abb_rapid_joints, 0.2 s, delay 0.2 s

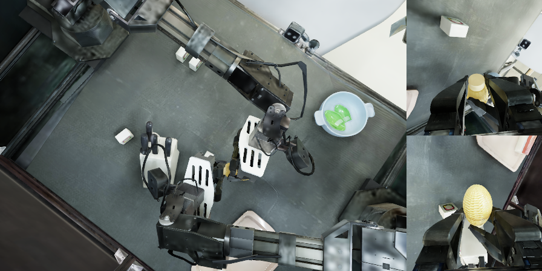R joints 2 38 -28 -35 77 -9, 104 73 122, 57 9 -82, 77 29 57, 33. L joints 31 36 -20 -32 98 6, 117 51 118, -65 6 -76, -70 -45 56, 24. Camera 159 27 763, -12 -8 -99, -58 81 0
T_ROB_R: MoveAbsJ [1.7,37.6,-28.1,-35.2,77.3,-8.6], vmax, fine, tool0;
T_ROB_R: g_MoveTo 33.5;
T_ROB_L: MoveAbsJ [31.2,35.7,-19.7,-32.2,98.3,6.0], vmax, fine, tool0;
T_ROB_L: g_MoveTo 23.5;

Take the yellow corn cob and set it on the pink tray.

T_ROB_R: MoveAbsJ [1.7,37.6,-28.1,-35.1,77.4,-8.6], vmax, fine, tool0;
T_ROB_R: g_MoveTo 58.3;
T_ROB_L: g_MoveTo 12.3;
